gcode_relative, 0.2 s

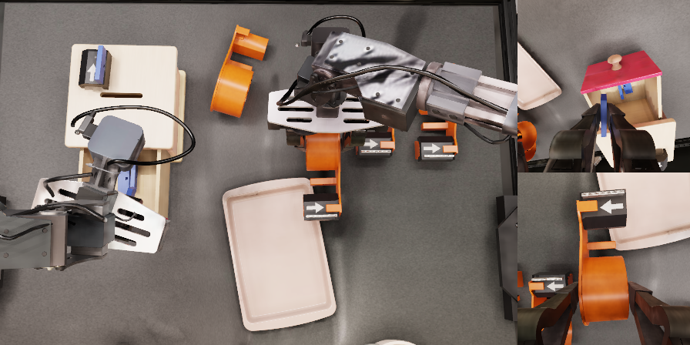R 156 -100 100, -19 -9 -98, 4 99 -10, 48. L 61 165 143, 23 -9 -97, 31 95 -1, 6. Camera 0 3 833, 16 -2 -99, 0 -100 2

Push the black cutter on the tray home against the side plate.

T1 G91 G1 X37.1 Y0.2 Z-9.6 A0.1 B0.0 C0.2 S3.8
T2 G91 G1 X18.1 Y8.1 Z-10.9 A-0.4 B-1.1 C9.7 S0.0
